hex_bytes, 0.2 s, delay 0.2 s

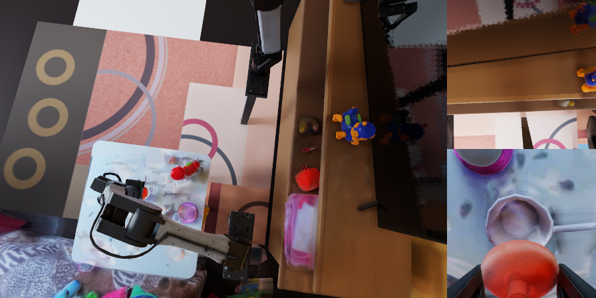R -354 1006 -19, 2 100 -1, 14 1 99, 54. L 408 499 433, 45 89 -9, -14 -3 -99, 98. Camera 1091, 0 99 17, 100 0 0

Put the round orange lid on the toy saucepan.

8027ED8A78017DF8017FF800800800800800800000
